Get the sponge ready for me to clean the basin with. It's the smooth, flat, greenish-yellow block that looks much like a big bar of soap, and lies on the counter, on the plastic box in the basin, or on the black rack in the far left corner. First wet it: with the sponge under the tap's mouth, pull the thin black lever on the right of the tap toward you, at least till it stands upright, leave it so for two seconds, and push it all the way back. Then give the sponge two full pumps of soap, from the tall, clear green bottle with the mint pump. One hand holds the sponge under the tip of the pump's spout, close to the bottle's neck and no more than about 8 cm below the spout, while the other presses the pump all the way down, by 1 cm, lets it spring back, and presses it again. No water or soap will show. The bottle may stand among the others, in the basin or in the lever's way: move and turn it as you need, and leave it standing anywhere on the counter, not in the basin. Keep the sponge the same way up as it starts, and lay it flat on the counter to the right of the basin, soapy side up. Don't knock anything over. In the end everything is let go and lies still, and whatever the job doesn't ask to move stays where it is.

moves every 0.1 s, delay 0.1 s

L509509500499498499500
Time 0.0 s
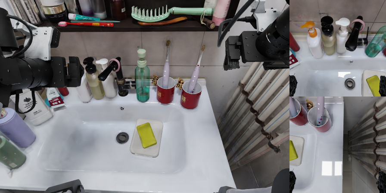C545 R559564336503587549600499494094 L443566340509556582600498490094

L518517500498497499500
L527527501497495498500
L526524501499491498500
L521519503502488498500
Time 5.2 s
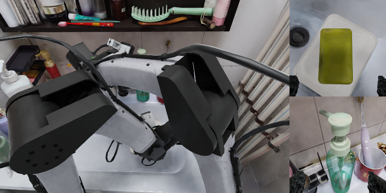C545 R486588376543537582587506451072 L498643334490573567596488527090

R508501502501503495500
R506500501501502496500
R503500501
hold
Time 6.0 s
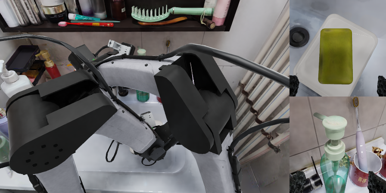C545 R488588376547534581586502449072 L498643334490573567596488527090

hold
R504503508499498501500 L500509503
R508505516499497501500 L500519506
R512507524499496501500 L500528509500500499500
R509502527500494503500 L502528512501500497500
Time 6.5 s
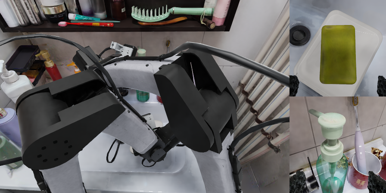C545 R492591379549533580586499448072 L497648334488574566596492526090

R501497521500493505500 L502519512502500495500
R496495518501493505500 L504514512503500495500
R494494516501493506500 L504511512503501495500
R495497515501494505500 L503512511502501496500
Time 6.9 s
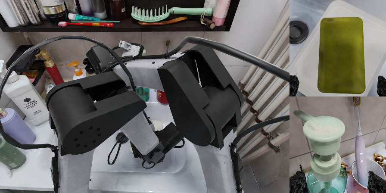C545 R495593385547534581587499450072 L497655336488574566596491527090

R496498512500495505500 L502509509502500496500
R496499511500496504500 L502507508502500496500
R494501510500496504500 L503506508502501497500
R494502510500496504500 L501507508501501497500
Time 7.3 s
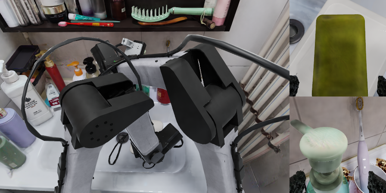C545 R497592388547533582587499450072 L497658338489574566596490527090

R495503511500496504500 L501507508
R495502511500496504500 L501507508501500497500
R494501510500496504500 L502504507502500497500
R492501507500495504500 L503502506502500497500
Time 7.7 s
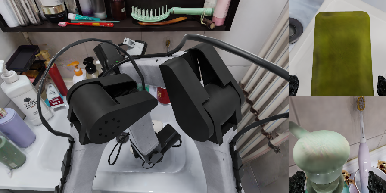C545 R498593390547533582587499450072 L496661339489575566596490527090

R491500505500495504500 L503499506502500497500
R491499504500496505495 L502499505501500498495
R492500503500496504495 L502499505501500498495
R492500503500496504490 L502499505501500498490
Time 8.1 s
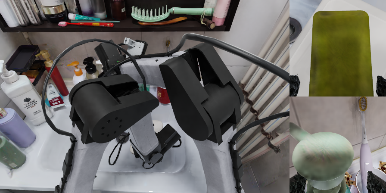C545 R498594391546534582587499451068 L497661339490574566596489527085

R493499503500497504490 L502499505501501498490
R495499502500498503490 L502499503501501498490
R497498501500499502490 L502499502501501499490
R498497501501500501490 L501500500500500500490
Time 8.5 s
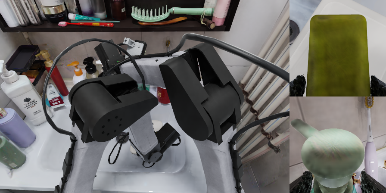C545 R496594391543535583589501454052 L497661341491574567596487527070

R499497501501500501490 L499501499500500500490
R499497500501500501490 L499501498500500500490
R500497500501500501490 L499501499500500500490
R500497500501500500490 L499501498500500501490
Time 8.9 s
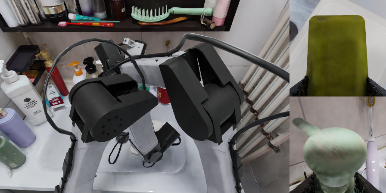C545 R496594391543536583589501454037 L498661341492574567596487526056

R500497500501500500490 L498501498500500501490
R500497500501500500490 L498501498500500501490
R500497500501500501495 L498501498500500501495
R500497500501500500495 L499501498499500501495
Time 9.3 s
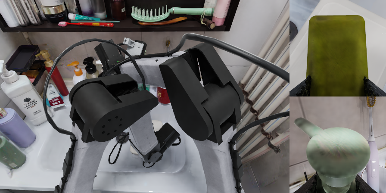C545 R496594391543536583589502454035 L498661341492574567595487526054

R500497500501500500495 L499500499499500501495
R500497500501501500505 L498500499500500501505
R500497500
R500497500
R500497500
R500497500
R500497500
R500497500
R500497500
R500497500
R500497500
R501498500
hold
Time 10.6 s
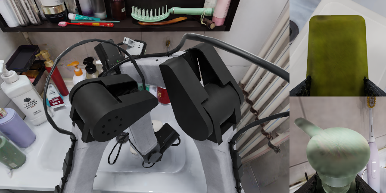C545 R496594392542535583589502454035 L497661340491574567596487527054

hold
hold
hold
hold
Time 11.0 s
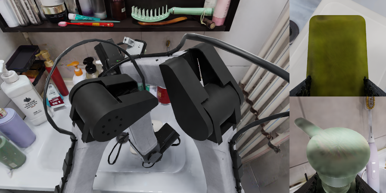C545 R496593392543535583589502454035 L497661340491574567596487526054

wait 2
R500490501502500501500
R501480501504501502500
R501479493500500501500 L500488500
R502481484496498499500 L500476501
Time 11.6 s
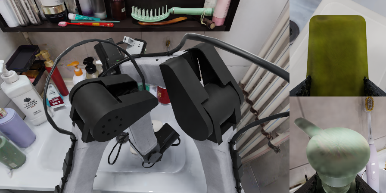C545 R496591392543534584588503453035 L497661340491574567596487526054

R504485468495492499500 L493465503500502500500
R506484456496487499500 L487457506501505499500
R504483451498483501500 L484461506501507499500
R505482459501480503500 L477468506500511500500
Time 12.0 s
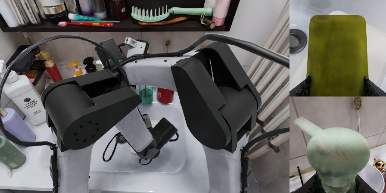C545 R500590381540537584591496458035 L492650341491573568596489525054

R506484467502479504500 L475473506499515500500
R510488470502478504500 L473473508499517500500
R513486475502476504500 L478470512501519498500
R518484478503475504500 L482468514503521498500
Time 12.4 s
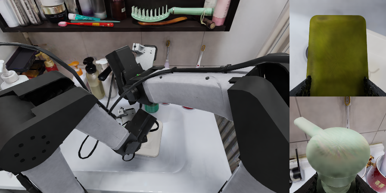C545 R504589369526539589596497474035 L478644342493575566598494517054

R523483481504476504500 L483468513503523498500
R523484483505475503500 L482468512503523498500
R520485484505473502500 L482468511502524499500
R519487484505471502500 L482470509502525499500
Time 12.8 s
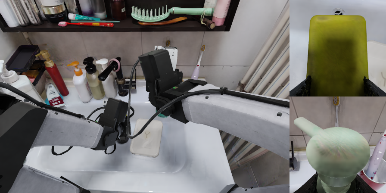C545 R517587363512539591599498488035 L466635346500574568600496505054

R519487486505470501500 L483471508502526499500
R518488487505469500500 L484468510503527499500
R514489487505468500500 L487462514505527498500
R513494487504466499500 L494455523507527498500
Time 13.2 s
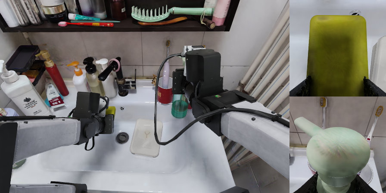C545 R533584360500537593600498501035 L453632346507578562600498491054

R511499485502464498500 L499453528508528498500
R509502484502463498500 L503455530508527498500
R506505483502462498500 L510463531507524498500
R502504484503462499500 L518470529505521497500
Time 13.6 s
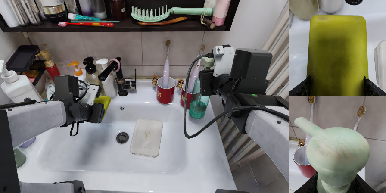C545 R548585357485540591598497517035 L448622354517576562596501472054

R495501487503465500500 L521474525505517497500
R484499490506470501500 L517476520506512496500
R477499492508475502500 L515479514507509496500
R476498492508480502500 L514481511507507495500
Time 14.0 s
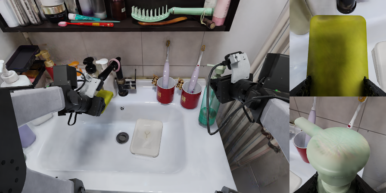C545 R551590355470543585594497535035 L449621358522578559593501464054

R480502493507485502500 L514481512507506495500
R483505494506488502500 L513481512507506495500
R485507494505489503500 L513481512507506495500
R486506495505490503500 L511482512506505495500
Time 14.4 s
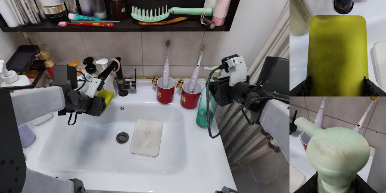C545 R550593354466543584592498538035 L451619358524577560593500462054

R486502495506490503500 L508486509505504496500
R486502494505490503500 L505491506504502498500
R486506493504491503500 L503497503
R487507493503491503500 L501498503
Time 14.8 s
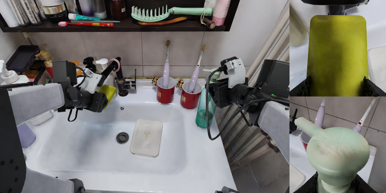C545 R550594354466542584592497539035 L453617360529574561591498459054

R487508492502491504500 L499498502
R487510491500492504500 L498499502
R487510491500492504500 L498500501
R487510491500492504500
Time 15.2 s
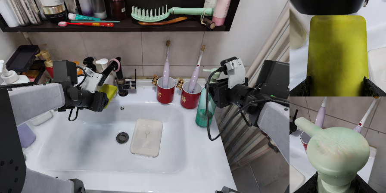C545 R550594355465541584592496540035 L453616361529573562591499459054

R487510491500492504500
R487510491500492504500 L499502499
R487510491500492504500 L499502498
R487510491500492504500 L499502498
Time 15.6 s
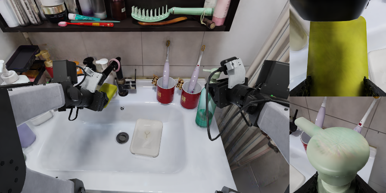C545 R550594355465541584592496540035 L453616361529572563591499459054

R488510491499493504500 L499502498
R489510492498494504500 L499502498
R490510492497495504500 L499502498
R492510493496497504500 L499502498
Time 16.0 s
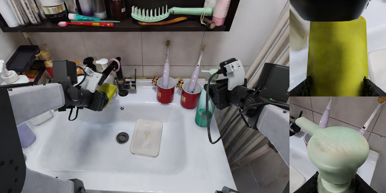C545 R548594354461537584589494544035 L453616361529572563591499459054

R494510494495498504500 L499502498
R495510494494499504500 L499502498
R495510494494500504500 L499502498
R496509495494500504500
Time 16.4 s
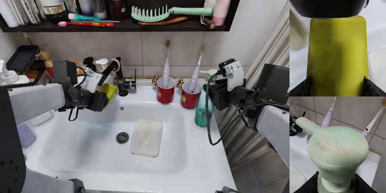C545 R548594354460537584589493546035 L453616361529573562591499459054

R496509495494500504500
R497509495494500504500
R497509495494500504500
R499504497497500502500
R501500499500500500500
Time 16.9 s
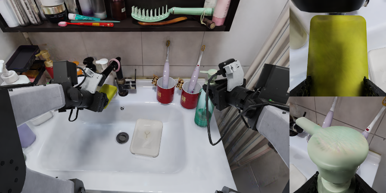C545 R547594354459537584589493546035 L453616361529573562591499459054

R501500500500500500535
R501500500500500500535
R502497502501501499521
R504490505504501497500
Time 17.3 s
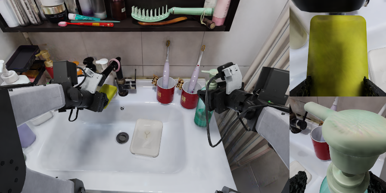C545 R546597352458539582588497547069 L453616361529573562591499459054

R504490505504501497500
R504489505505501497500
R510487494504501497500
R515484482504501497500
R517481469504501497500
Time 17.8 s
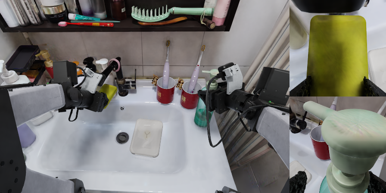C545 R549597350460540582590499545069 L453616361528573562591500459054

R513476462505499497500
R506476468506496496500
R486480478504496497495
R468481486503497497495
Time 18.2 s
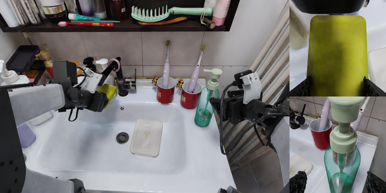C545 R553596339462542582591503541068 L453616361528573562591500459054

R460480491503500497490
R460487496500504498490
R466494503497509500490
R469496508496512500490
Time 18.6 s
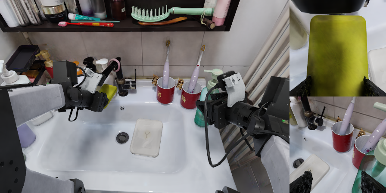C545 R535593335455544578587504549054 L453616361528573562591500459054

R486492511500514499491
R491488520502516498490
R490485528504517499491
R478483534505515499494
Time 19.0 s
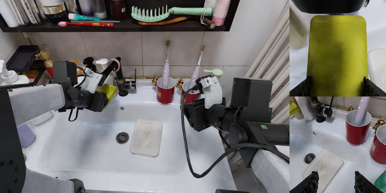C545 R524598334458553573589511544039 L453616361528573562591500459054

R488477533509514500500
R493470542512516501500
R491462550515516502500
R480460556515513503500
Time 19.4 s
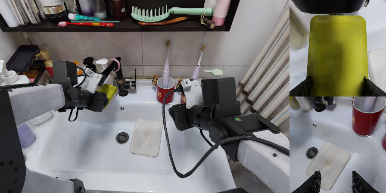C545 R517605339464562569592513537037 L453616361528573562591500459054

R484457549517510504500
R486456551517511505500
R483454555517511505500
R474458561515510505500
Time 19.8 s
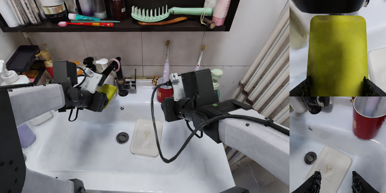C545 R512608347468566568594514531037 L453616361528573562591500459054

R481459551516508505500
R481460551516509506495
R479461553515509506495
R472463560514509506500
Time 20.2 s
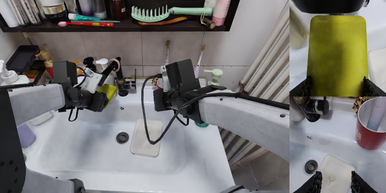C545 R506609357470568567595516526033 L453616361528573562591500459054

R478462550515507506500
R479464550515508506500
R478466552514508506500
R472469560513508506500
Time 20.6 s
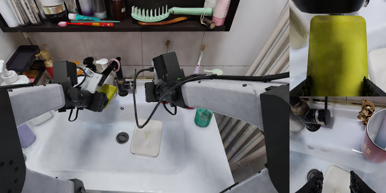C545 R500611366472569567596518522033 L453616361528573562591500459054

R477468550514506506500
R481471548514506505500
R483473548514505505500
R481475551515505504500
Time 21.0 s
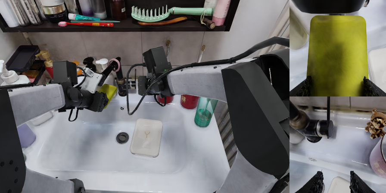C545 R495613376473570566596520518033 L453616361528573562591500459054

R482476548515505504500
R485472541515504504500
R486469539516504504500
R488468537516503504500
